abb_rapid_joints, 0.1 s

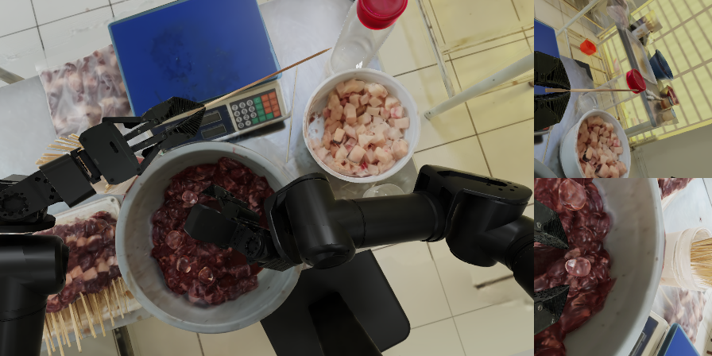R joints -30 -15 62 -109 -64 51 -48, 390 142 80, 55 45 -71, 63 -78 0, 44. L joints -47 49 -50 -94 28 -5 -53, 504 36 287, 13 -93 -35, -91 3 -42, 3. Camera 327 -6 735, 7 -2 -100, -45 -89 -2
T_ROB_R: MoveAbsJ [-30.0,-15.5,61.7,-108.7,-63.7,51.1,-47.9], vmax, fine, tool0;
T_ROB_R: g_MoveTo 44.0;
T_ROB_L: MoveAbsJ [-47.1,48.9,-49.7,-93.5,28.0,-5.1,-52.6], vmax, fine, tool0;
T_ROB_L: g_MoveTo 2.6;

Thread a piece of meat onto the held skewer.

T_ROB_R: MoveAbsJ [-31.3,-13.1,63.1,-102.9,-60.8,48.8,-44.5], vmax, fine, tool0;
T_ROB_R: g_MoveTo 41.6;
T_ROB_L: g_MoveTo 0.0;
